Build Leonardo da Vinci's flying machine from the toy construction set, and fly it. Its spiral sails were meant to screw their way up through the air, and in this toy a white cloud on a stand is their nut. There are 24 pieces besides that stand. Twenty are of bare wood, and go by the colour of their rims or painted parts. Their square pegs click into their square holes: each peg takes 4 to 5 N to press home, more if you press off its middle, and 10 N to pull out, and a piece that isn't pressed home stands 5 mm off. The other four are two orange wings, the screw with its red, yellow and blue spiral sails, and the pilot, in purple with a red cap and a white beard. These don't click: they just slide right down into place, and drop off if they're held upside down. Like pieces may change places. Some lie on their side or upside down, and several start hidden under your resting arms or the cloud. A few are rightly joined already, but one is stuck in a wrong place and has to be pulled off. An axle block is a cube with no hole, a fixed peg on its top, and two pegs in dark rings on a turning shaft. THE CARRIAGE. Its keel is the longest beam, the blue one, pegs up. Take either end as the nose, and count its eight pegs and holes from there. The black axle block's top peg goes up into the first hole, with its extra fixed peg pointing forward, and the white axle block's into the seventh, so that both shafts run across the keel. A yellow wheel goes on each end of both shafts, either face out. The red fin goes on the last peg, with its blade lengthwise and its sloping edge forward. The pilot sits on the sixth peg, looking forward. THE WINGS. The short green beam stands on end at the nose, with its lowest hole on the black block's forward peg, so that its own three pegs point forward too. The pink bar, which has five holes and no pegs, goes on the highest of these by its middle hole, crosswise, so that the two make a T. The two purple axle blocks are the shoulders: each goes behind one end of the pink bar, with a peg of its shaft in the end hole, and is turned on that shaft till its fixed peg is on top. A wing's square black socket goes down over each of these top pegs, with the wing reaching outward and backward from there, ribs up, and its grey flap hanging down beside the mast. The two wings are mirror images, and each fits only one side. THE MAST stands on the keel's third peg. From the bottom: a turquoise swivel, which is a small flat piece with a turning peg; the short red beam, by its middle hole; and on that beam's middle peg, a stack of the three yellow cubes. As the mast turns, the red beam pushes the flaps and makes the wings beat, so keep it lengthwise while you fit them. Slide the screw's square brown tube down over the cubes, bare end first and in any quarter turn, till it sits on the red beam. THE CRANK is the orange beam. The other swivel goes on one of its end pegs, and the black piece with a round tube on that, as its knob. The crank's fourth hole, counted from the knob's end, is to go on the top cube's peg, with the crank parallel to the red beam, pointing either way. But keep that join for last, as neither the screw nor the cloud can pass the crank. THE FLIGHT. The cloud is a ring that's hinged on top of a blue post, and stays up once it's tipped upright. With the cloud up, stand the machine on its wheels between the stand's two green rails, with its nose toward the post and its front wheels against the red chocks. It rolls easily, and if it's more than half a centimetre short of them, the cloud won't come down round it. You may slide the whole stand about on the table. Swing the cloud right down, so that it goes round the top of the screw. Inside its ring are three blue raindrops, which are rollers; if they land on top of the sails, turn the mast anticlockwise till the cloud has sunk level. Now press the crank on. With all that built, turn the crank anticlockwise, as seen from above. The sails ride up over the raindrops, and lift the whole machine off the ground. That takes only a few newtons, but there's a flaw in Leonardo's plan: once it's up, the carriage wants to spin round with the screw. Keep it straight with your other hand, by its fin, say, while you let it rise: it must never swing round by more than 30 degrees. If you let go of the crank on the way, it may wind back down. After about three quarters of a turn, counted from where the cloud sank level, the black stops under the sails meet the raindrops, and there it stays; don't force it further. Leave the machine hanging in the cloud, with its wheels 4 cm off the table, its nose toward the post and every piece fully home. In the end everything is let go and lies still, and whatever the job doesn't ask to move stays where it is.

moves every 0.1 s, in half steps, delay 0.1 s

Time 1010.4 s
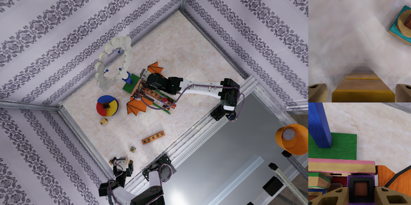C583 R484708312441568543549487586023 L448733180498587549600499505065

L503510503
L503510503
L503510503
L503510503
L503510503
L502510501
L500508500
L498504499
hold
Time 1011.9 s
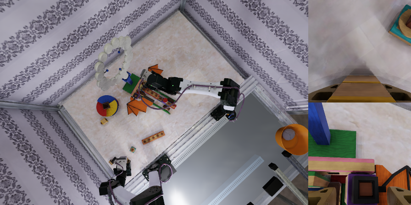C583 R485709312442569543549487586048 L448735180499587549600499505031

R492484501 L500502500500500500470
R490484499 L500502500500500500470
R501472493 L500482497
R511460483 L498462496
R536450486499498504500 L510446519492502494490
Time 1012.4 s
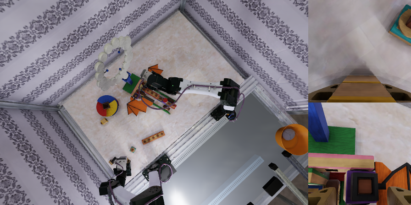C583 R486711312443570544549486586048 L449735180499587549600498505031

R553430490500498506500 L518432541485502487490
R556406492501498511500 L522428555482502485490
R560396500501500514500 L531434560479498482490
R565410500500500513500 L535442558474494481490
R573426506498500509500 L538444561471494481490
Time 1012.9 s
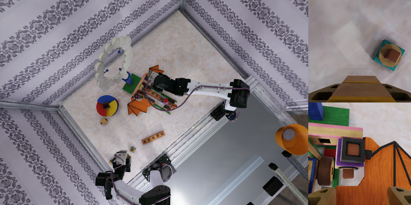C583 R499707310447573543549484586048 L453726192510592539600491497031

R552438507498498509500 L525452539476492488490
R550440506498498509500 L522454536477490494490
R554440504499498510500 L525456542476490498490
R570440504498498509500 L528450560473494501490
R549438504498496512500 L518454544482492503490
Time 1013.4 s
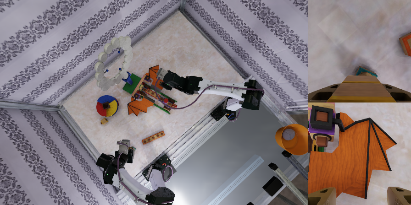C583 R512706312452576544551484584048 L458721203516595525599484496031

R547438506500498513500 L514456543484486507490
R553446505498498512500 L517460545481484507490
R570452507496500507500 L523456563480488512490
R550448506499500510500 L511462549485488508490
R549448504499500510500 L510468545485480511490
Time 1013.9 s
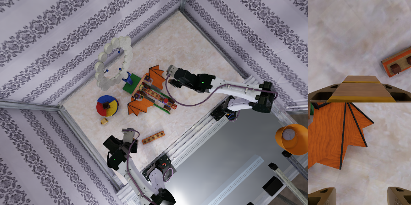C583 R526703315455577545555484582048 L464715216513598516599488496031

R554456504498500509500 L513470547484476513490
R573458509496504507500 L520464566486478517490
R553456505498502509500 L509468552491480514490
R551456504499502510500 L504470551494474516490
R554460504498502509500 L508470553496470517490
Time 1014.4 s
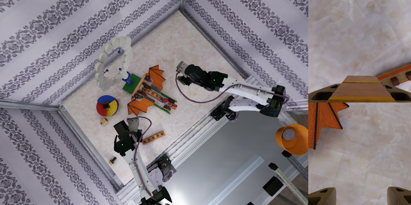C583 R539701318459578547560485579048 L470712228506599509600493504031

R573464509498506506500 L515464573498470522490
R553460505501504508500 L508468556500476518490
R551462504499504510500 L503470555502470520490
R559468505498506509500 L504470558503466521490
R575468510498512506500 L506466573506464524490
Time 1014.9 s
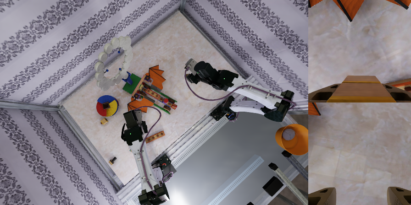C583 R552700320464580548566485574048 L475709239497600507599501517031

R579466512499514507500 L513466578510464522490
R579466509499514507500 L508468572512460520490
R577470507498514506500 L504468566513458522490
R574472508496516507500 L506468573516456521490
R573472506496516507500 L510468579519452521490
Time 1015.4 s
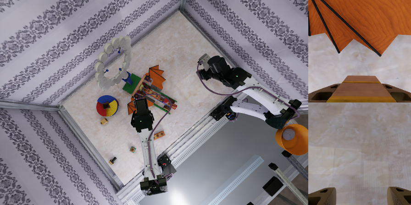C583 R571698325475582552578486561048 L481706255485598511593510536031

R551474501499510507500 L501472564517460517490
R538474495501506508500 L501474564520458517490
R529474496501504508500 L502472569523454519490
R521474497502502510500 L498472558520464517490
R507472495505498509500 L504474564523462516490
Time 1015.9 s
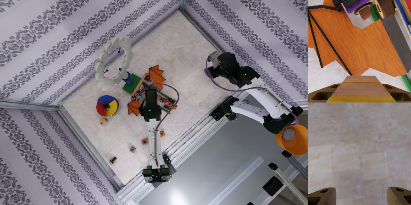C583 R582698327482583552584486552048 L485704267477596515583511555031

R492472494505494509500 L502476567526458516490
R490472494507494511500 L504476582533452517490
R490470494507494511500 L508480580531454516490
R488470495507494511500 L501480561527462515490
R488470495507494511500 L493480555525466513490
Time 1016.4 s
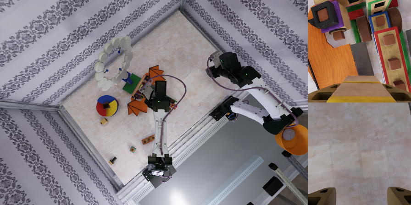C583 R583698327483584552585486551048 L491705280469593520568507573031

R488470495507494511500 L491482545524468512490
R490470497507494511500 L491482545524472512490
R490470497507494511500 L492484540521476512490
R490472497505494509500 L490486536519482511490
R490476497505494509500 L489488532517484511490
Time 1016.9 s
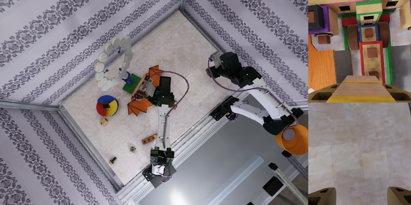C583 R583698327481583552585487551048 L493706286463590523556502583031

R491476498505494509500 L486490530515486510490
R491476498506494508500 L487488531515490510490
R493476499505496507500 L487490528515494510490
R493476499505496507500 L487490528515496510490
R492476501505496507500 L487490525514496509490
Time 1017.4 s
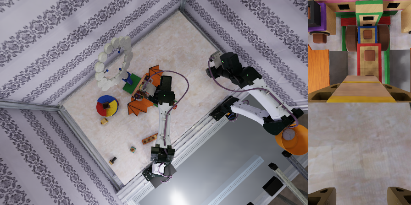C583 R583698326481583552585488552048 L493708287462589523552500586031

R492476501506496508500 L486492520511496509490
R492476501506496508500 L487492515508496509490
R492476501506496508500 L486492514508498509490
R492476501506496508500 L487492513507498511490
R492476501506496508500 L487492513507498511490
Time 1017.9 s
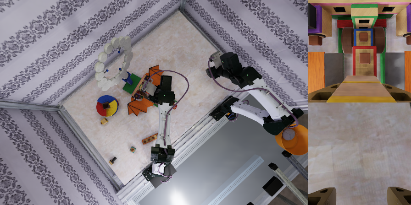C583 R583698326481583552585488552048 L493708288462589524551499586031

R492478501505496507500 L486490514507498511490
R492482504503496505500 L486490514508498509490
R493486505 L486490514508498509490
R495486506 L486490514508498509490
R496486507 L485488511507498511490
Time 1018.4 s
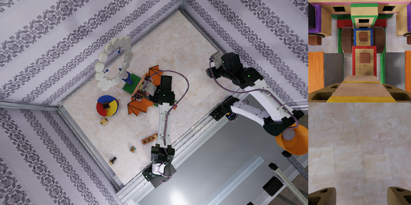C583 R582696325478583552584489553048 L493708288462589524551499586031

R496486507 L485488511507498511490
R498486506 L487490510506498508490
R496488505 L489490509505498507490
R496488505 L489492509505498507490
R496488505 L491490508505498507490
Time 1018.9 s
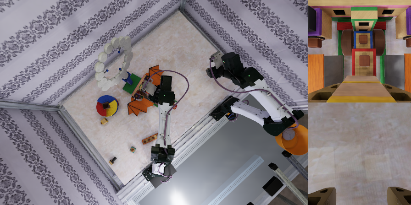C583 R582696326478582552584489553048 L492708289460588525551499586031

R496488505 L491490508505498507490
R496488505 L491490508505498507490
R496488505 L491490508505498507490
R497492503 L491490508505498507490
R499496502 L492492509503498505490
L494494508
L496494507
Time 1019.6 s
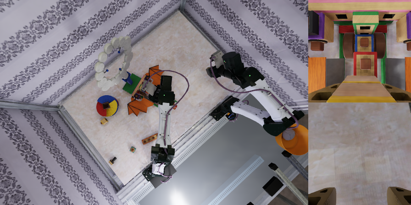C583 R582695326477582553584489553048 L491707289458587525550499586031

L499494507
L499496507
L499496507
L499496507
L499496507
L499496507
L499496507
L500496506
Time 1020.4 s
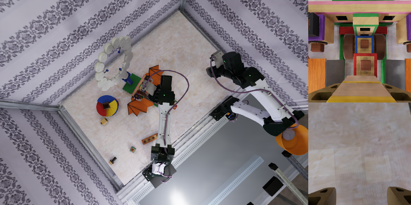C583 R582695326477582553584489553048 L491707289457587526550499586031

L500496503
hold
hold
hold
hold
L506502500
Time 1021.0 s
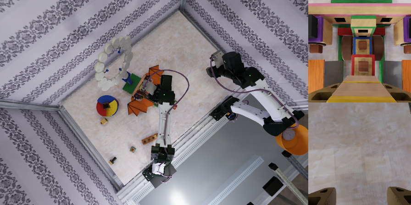C583 R582695326477582553584489553048 L491707290457587526550498587031

L508508499
L508508499
L508510499
L508512499
L507510498
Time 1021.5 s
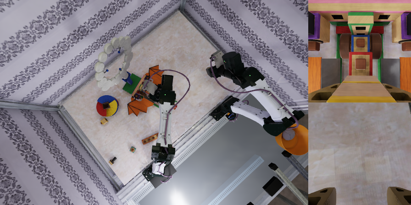C583 R582695326477582553584489553048 L492707290457587526550498587031

L504508498
L501508498
L500508497
L500508497
L500508497
L500508497
L500508497
L500508497
L500508497
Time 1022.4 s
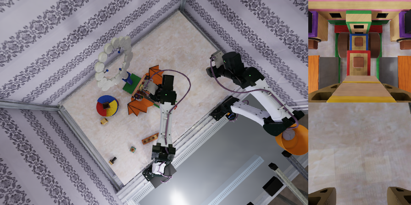C583 R582695326477582553584489553048 L493707290457586527550498587031

L498506496
L500506497
L501506496
L501506496
L500506497
L498506496
L500506497
L501506496
L501506496
L498506496
L500506494
L501506496
L500506494
L501506496
L501506496
L500506497
L500506497
L501504496
L501506496
L500506497
L500504497
L500506497
L500504497
L500506497
L501506496
L500506497
L498504496
L501506496
L501506496
L500506497
L499508492
L499512489
L499510489
L500500494
L500492497
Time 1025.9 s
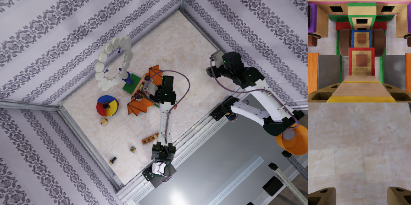C583 R582695326477582553584489553048 L493710289457587525550500587031

L500492497
L500492497
L500492497
L500492497
L500492497
L500492497
L500490497
L500490497
L500488497
L500488497
L500488497
L500488497
L500488497
L500488497
L500488497
L500488497
L500488497
L500488497
L500488497
L500488497
L500488497
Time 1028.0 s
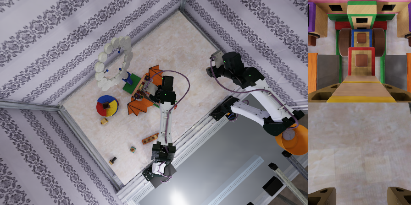C583 R582695326477582553584489553048 L493711289457587525550500587031

L500488497
L500488497
L500490497
L500492497
L500492497
L500492497
L500492497
L500492497
L500492497
L500492497
L500492497
L500494497
L500496497
